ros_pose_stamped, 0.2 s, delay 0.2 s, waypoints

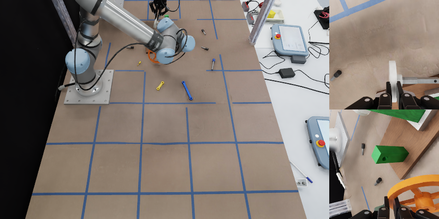R 368 -162 109, -59 57 -58, 43 -39 -81, 11. L 386 110 111, -23 -16 -96, 93 -32 -17, 11. Camera 426 -1138 1018, 0 51 -86, 100 -1 0
right_pose: {position: {x: 0.3683, y: -0.1622, z: 0.1088}, orientation: {x: -0.816, y: -0.353, z: 0.176, w: 0.422}}
right_gripper: {position: 0.0106}
left_pose: {position: {x: 0.3860, y: 0.1098, z: 0.1108}, orientation: {x: -0.799, y: -0.584, z: 0.141, w: 0.001}}
left_gripper: {position: 0.0106}

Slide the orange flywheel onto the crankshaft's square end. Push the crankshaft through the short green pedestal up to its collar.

right_pose: {position: {x: 0.3443, y: -0.1620, z: 0.1108}, orientation: {x: -0.679, y: -0.516, z: 0.010, w: 0.522}}
right_gripper: {position: 0.0000}
left_pose: {position: {x: 0.3605, y: 0.0600, z: 0.1108}, orientation: {x: -0.959, y: -0.259, z: 0.119, w: -0.007}}
left_gripper: {position: 0.0000}
